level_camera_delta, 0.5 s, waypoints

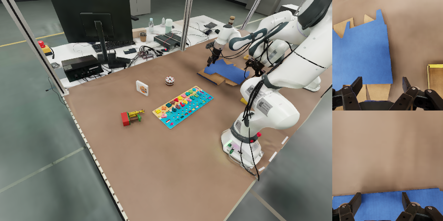R 481 743 1274, -6 99 9, 74 -1 67, 80. L 686 622 985, -1 91 42, 60 34 -72, 80. Camera 752, 6 75 66, 100 -8 0

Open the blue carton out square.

R517506472488504490500 L499500500500499500501
